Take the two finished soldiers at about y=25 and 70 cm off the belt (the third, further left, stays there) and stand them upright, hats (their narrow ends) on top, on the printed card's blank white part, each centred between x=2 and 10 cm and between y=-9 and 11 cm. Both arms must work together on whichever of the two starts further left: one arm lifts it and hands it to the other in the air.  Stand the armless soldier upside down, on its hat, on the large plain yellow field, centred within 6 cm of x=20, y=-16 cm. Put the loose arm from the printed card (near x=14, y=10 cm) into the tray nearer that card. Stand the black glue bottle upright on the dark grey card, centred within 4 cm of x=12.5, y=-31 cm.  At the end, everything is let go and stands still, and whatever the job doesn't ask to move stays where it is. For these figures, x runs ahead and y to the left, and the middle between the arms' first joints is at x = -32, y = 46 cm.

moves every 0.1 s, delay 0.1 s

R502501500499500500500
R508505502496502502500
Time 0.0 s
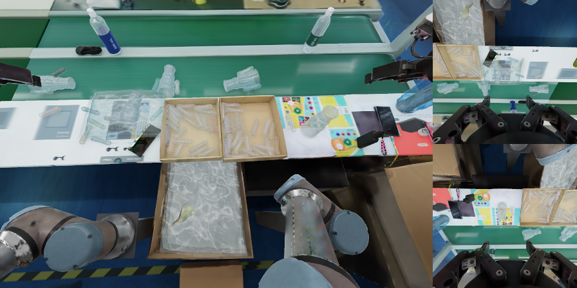C569 R607589336497588547400499496087 L384584326498588548400500496088

R517511503491504504500
R528518505486506507500
R539527507480508509500
R550536508474510511500
R559545508468511512500
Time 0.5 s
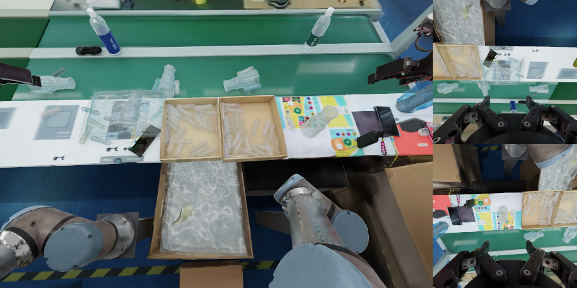C569 R613593337495592538400494501087 L384584326498588548400500496088

R566554508463512513500
R571562506459512513500
R574570505456512512500
R576577503453510512500
R576582501451508511500
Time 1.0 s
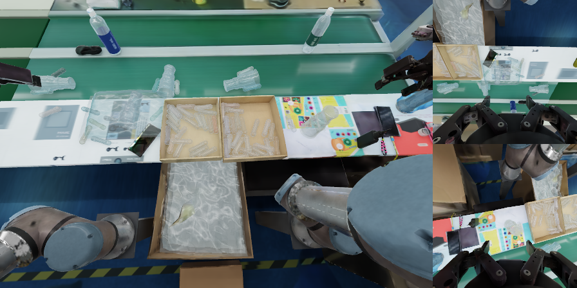C569 R633610340486599501403486518087 L384584326498588548400500496088

R575587499451506510500
R572590497451503509500
R568592495452501508500
R563591494454498507500
R557589493457496506500
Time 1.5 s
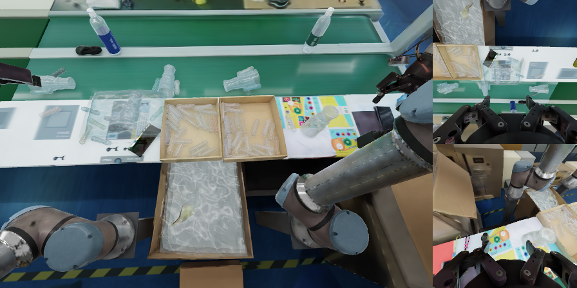C569 R655635341476585453405491531087 L384584326498588548400500496088

R551584492462495505500
R544578492466494505500
R536568492472494504500
R528556493477495504500
R520541495484496503500
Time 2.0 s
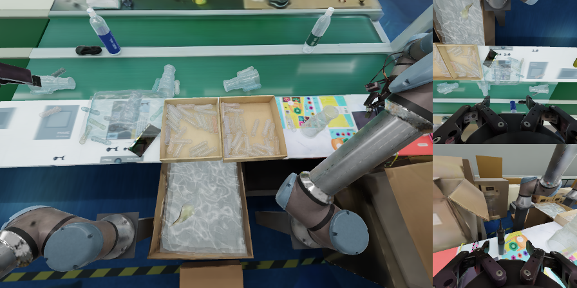C569 R670660339476560423404498528087 L384584326498588548400500496088

R513527497490497502500
R507516498494498501500
R504509499497499500500
R502504500
R501502500
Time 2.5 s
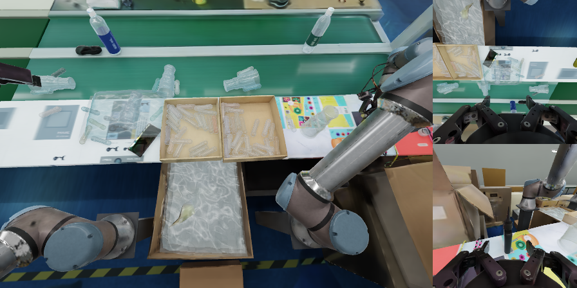C569 R674668338478551417403500526087 L384584326498588548400500496088

hold
hold
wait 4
R498502495500499500467
R496505491500499500467
R494507486500498500467
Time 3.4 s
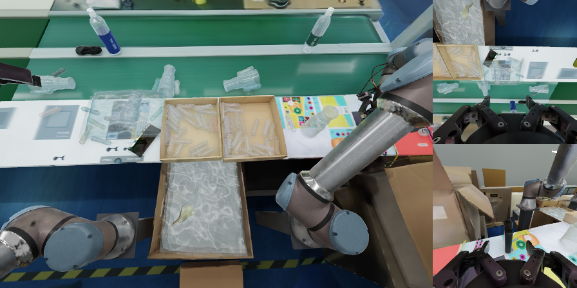C569 R675669338478550416403500525087 L384584326498588548400500496088

R494507483
R494507482500498500481
R494508481
R495505485
R495505486500498500500
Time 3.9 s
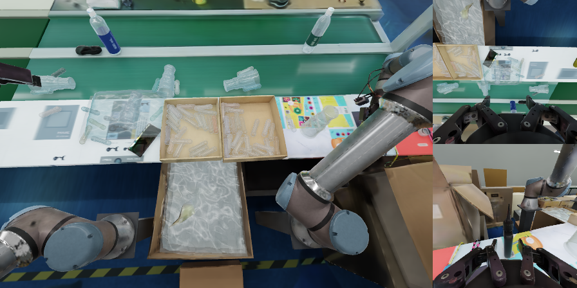C569 R673671333480550416403500523054 L384584326498588548400500496088

R495505486
R496504488
R496505487
R496504488
R496504488
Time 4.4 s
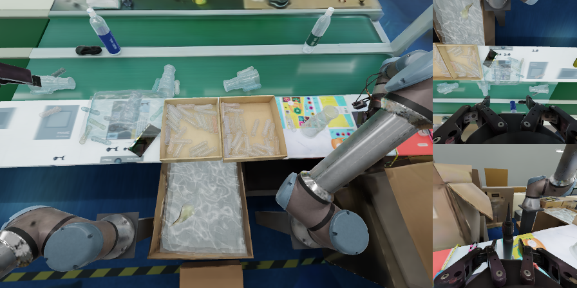C569 R671673329481549415402500522055 L384584326498588548400500496088

R497503490
R497503491
R498503491
R498503492
R498503492
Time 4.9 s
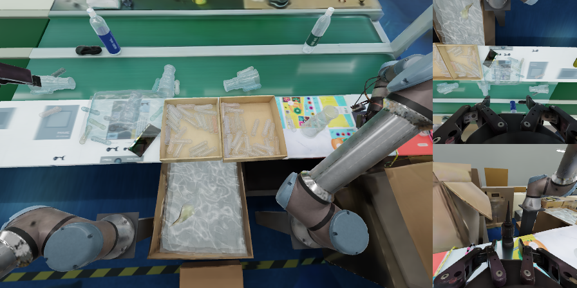C569 R670675326481549415402500522055 L384584326498588548400500496088

R498502492
R498501494501500500460
R499500496501500500460
R500499498501500500460
hold
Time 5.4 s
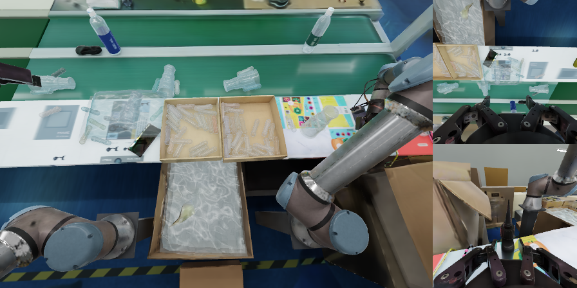C569 R670675324481549415402500522048 L384584326498588548400500496088

R500499499500500500460
R500499499500500500473
R500499499500500500476
R500499499500500500476
R500499500500500500476
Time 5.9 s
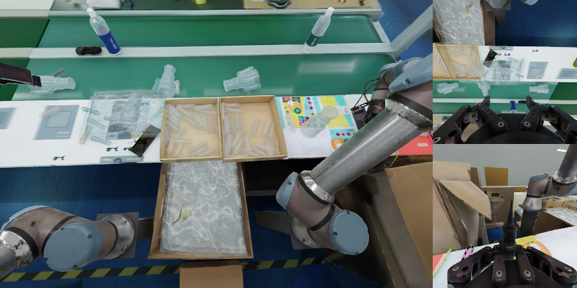C569 R670675324481550415402500522024 L384584326498588548400500496088

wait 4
R500496500
R500492500
R500489500
R501486500
R501489500
R501492501
R500495501
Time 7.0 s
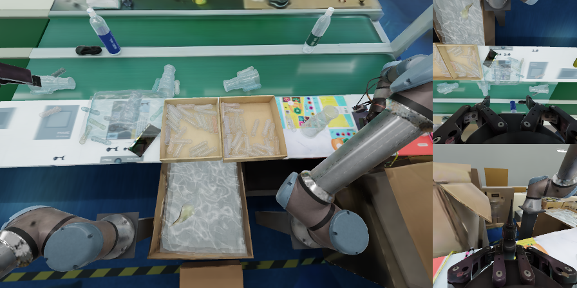C569 R670672324481550415402500522024 L384584326498588548400500496087

R500497500
hold
hold
hold
hold
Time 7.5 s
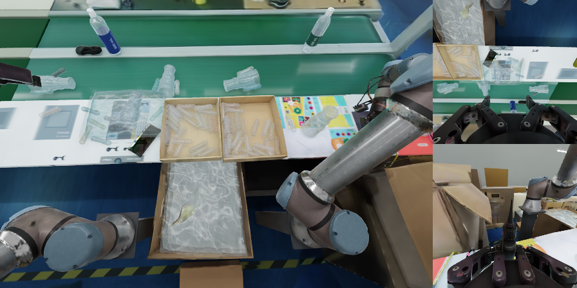C569 R670671324481550415402500522024 L384584326498588548400500496087

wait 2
R503501505500498500490
R507501509500497500490
R511501514500496500490
R513501517500495500490
R514502518500494500490
R514501519500494500490
R514501519500494500490
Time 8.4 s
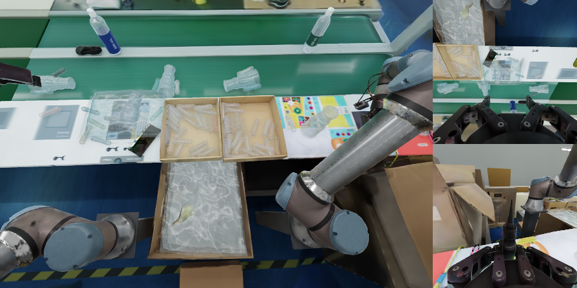C569 R673671328485550415402500518024 L384584326498588548400500496087

R515501519500494500490
R515502519500494500490
R515502519500494500490
R515502520500494500490
R515502520500494500490
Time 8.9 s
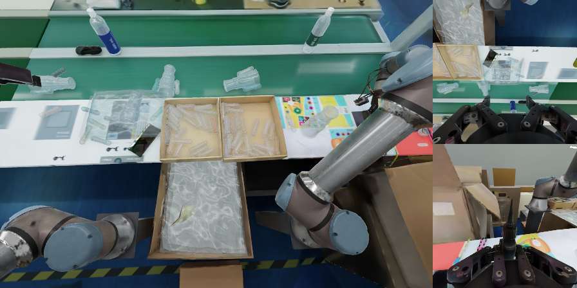C569 R677671333490550414401500512024 L384584326498588548400500496087

R515502520499494500490
R514502519499494501490
R514502519499494501490
R514502519500494501490
R515501519500494500490
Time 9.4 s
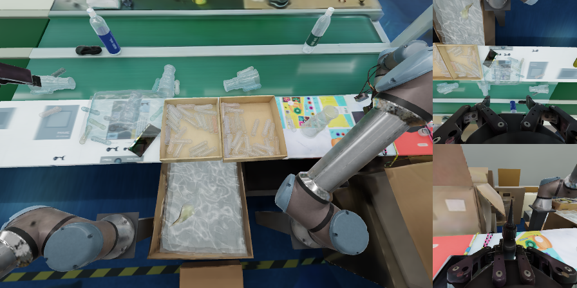C569 R681671339495550414400500506024 L384584326498588548400500496087

R515501520500494500490
R515502520500494500490
R515502520500494500490
R514504519500495500490
R514506518500497500490
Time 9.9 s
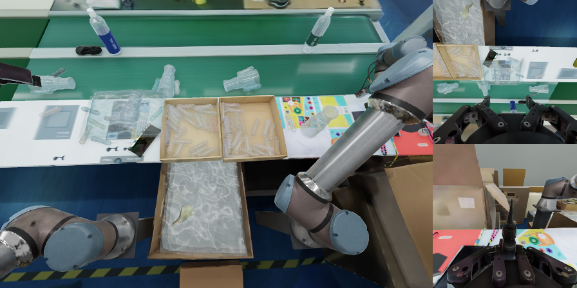C569 R685671345501550414400500499024 L384584326498588548400500496087

R511511515
R509516512
R506514508499499500525
R503512505499499500525
R502508503499499500525
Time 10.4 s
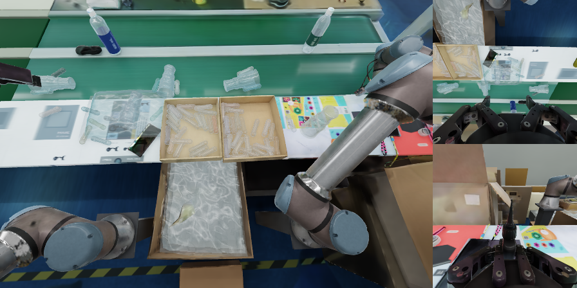C569 R688673350502550414400500497024 L384584326498588548400500496087

R501505502500500500525
R500504501500500501519
R500503501
R500503500
hold
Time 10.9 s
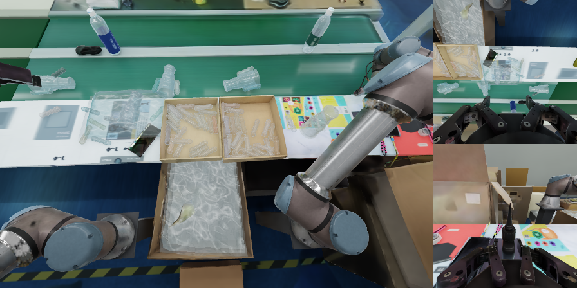C569 R689674350503550413400500497048 L384584326498588548400500496087

hold
hold
hold
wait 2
R500496505500500499539
R500494509500500499539
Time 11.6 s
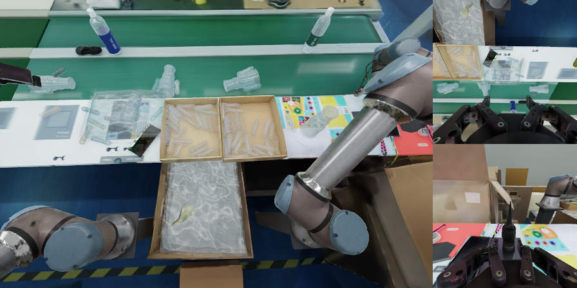C569 R689675350502550414400500497048 L384584326498588548400500496087

R500491513500500499539
R499490516500500500539
R499489517500500500526
R499489518500500500511
R499488517
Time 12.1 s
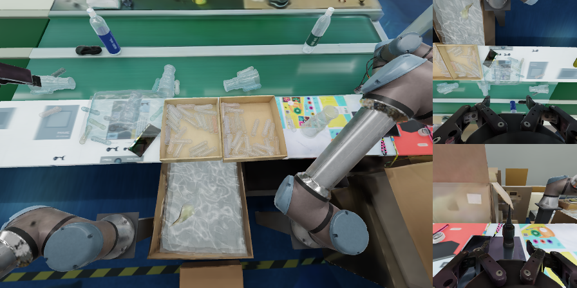C569 R689673354502550414400500497088 L384584326498588548400500496087

R499487517
R499485516
R499484515
R499483513
R499482512
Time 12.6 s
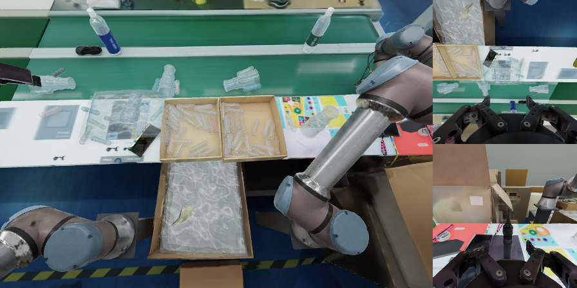C569 R689669359502550414400500497087 L384584326498588548400500496087

R499482510
R499481510
R499486507
R499490505
R499494503
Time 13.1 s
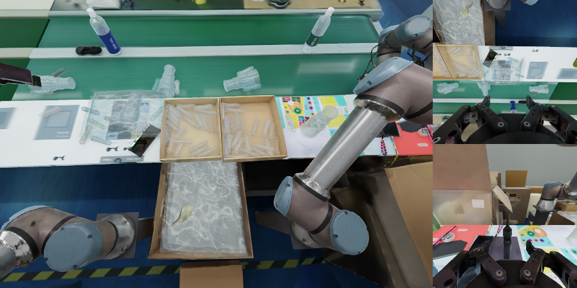C569 R689663362502550414400500497087 L384584326498588548400500496087

R499497502
R499498501
hold
hold
hold
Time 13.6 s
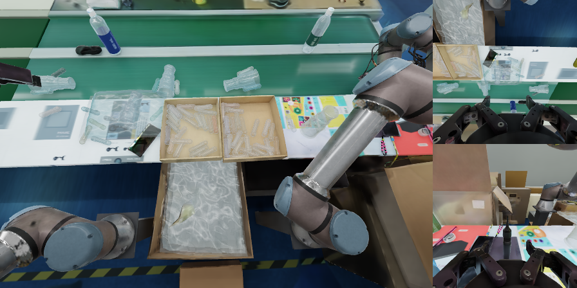C569 R688662362503550414400500497087 L384584326498588548400500496087

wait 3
R489502501498500501500
R458506504492501503500
R415508505483501506500
R370506504473501507500
R386504502476501506500
R364496498469500504500
R400494497476500502500
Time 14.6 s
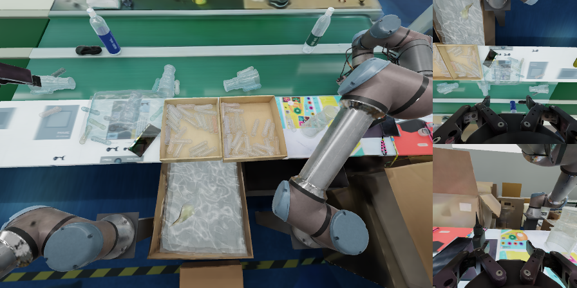C569 R663664363500534406400495499087 L384584326498588548400500496087

R382486494470499500500
R375478491466498497500
R399481492472498497500
R403477492472497495500
R425480493477497495500
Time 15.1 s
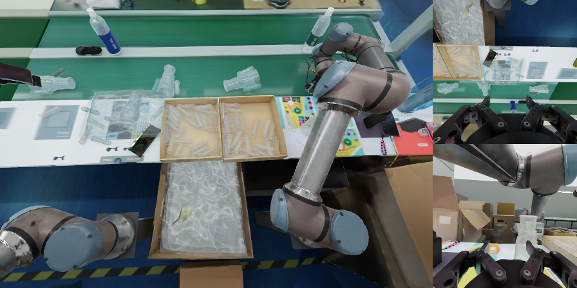C569 R628660360501505400400496499087 L384584326498588548400500496087

R448485495484497496500
R467491497490498498500
R483495498494499499500
R492498499497499500500
R496499499
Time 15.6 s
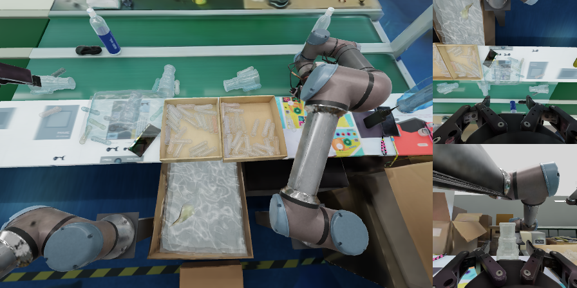C569 R613656358503489401400500497087 L384584326498588548400500496087

hold
hold
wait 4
R501501495
R501501490
R501502485
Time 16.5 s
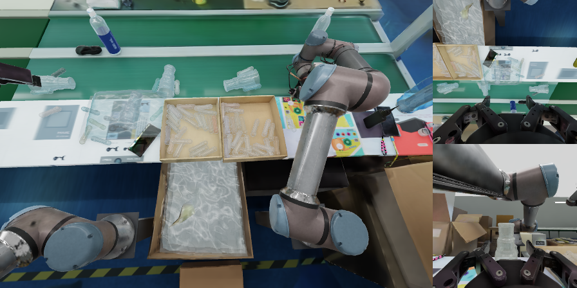C569 R612656357504487401400500496087 L384584326498588548400500496087

R501500482
R501501480
R501501479
R501501479
R501501479
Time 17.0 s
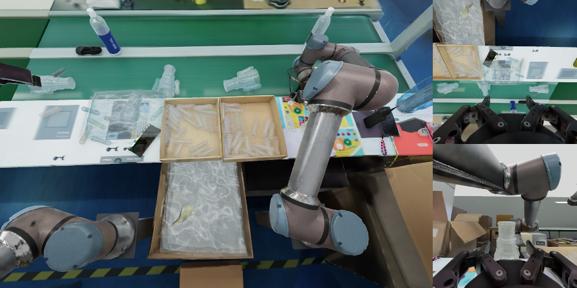C569 R613657352504487401400499496087 L384584326498588548400500496087

R501501478
R501501478
R501500484
R501500484
R501500485
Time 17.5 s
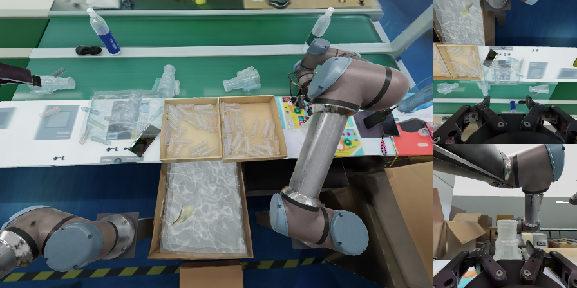C569 R613657346504487401400499496087 L384584326498588548400500496087

R501500487
R501500487
R501500487
R500500488
R500500490
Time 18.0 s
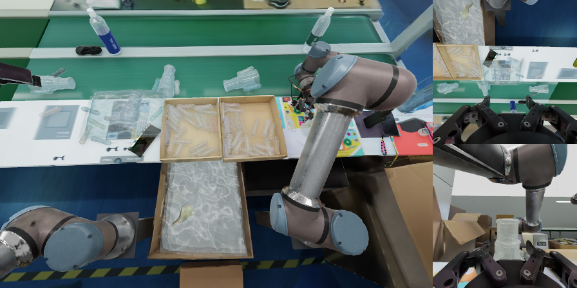C569 R613658342504487401400499496087 L384584326498588548400500496087

R500500493501500499460
R501500496501500499460
R501499498501500499460
hold
R501499500500500500460
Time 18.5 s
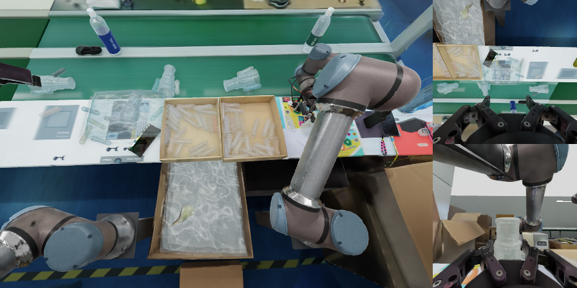C569 R613658340504487401400500496066 L384584326498588548400500496087

R500499500500500500460
R500499500500500500460
R500499500500500500460
R500499500500500500460
hold
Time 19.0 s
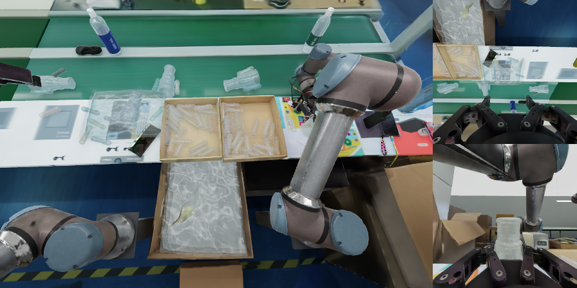C569 R613658339504487401400500496057 L384584326498588548400500496087

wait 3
R500496500
R500492500
R500488500
R500485500
R500484500
R500483500
R500487501
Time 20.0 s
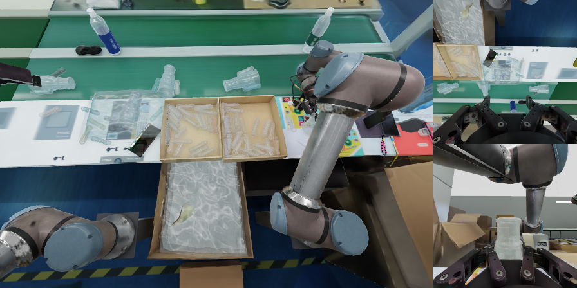C569 R613654339504487401400500496057 L384584326498588548400500496087

R500491501
R500495501
R500498500
hold
hold
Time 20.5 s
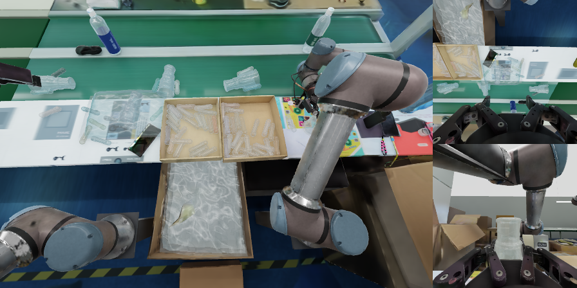C569 R613651339504487401400500496057 L384584326498588548400500496087

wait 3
R504501503501500492490
R507502505503500483490
R511503507504500476490
R513504509504501471490
R514504510504501468490
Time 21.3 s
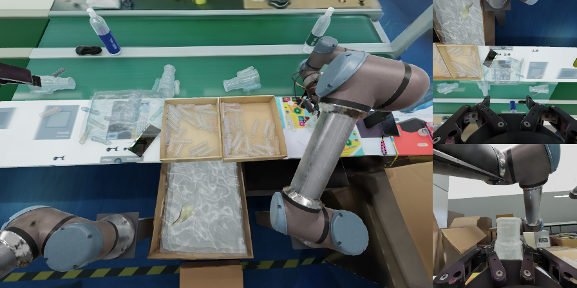C569 R615651340503489401401511496057 L384584326498588548400500496087

R515505510504501467490
R515505510504500466490
R515505510504500466490
R516505510504500466490
R516506510504500466490
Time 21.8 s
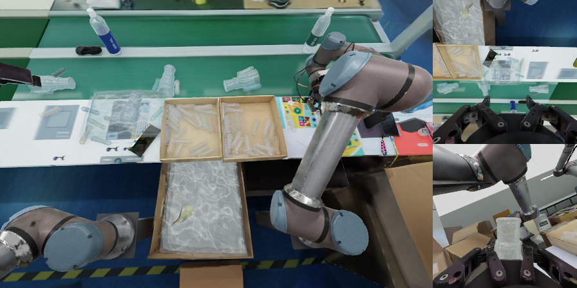C569 R619652343500495400410544498057 L384584326498588548400500496087

R516506511504500466490
R516506511504500466490
R516505511504500466490
R516505510504500466490
R516505510504500466490
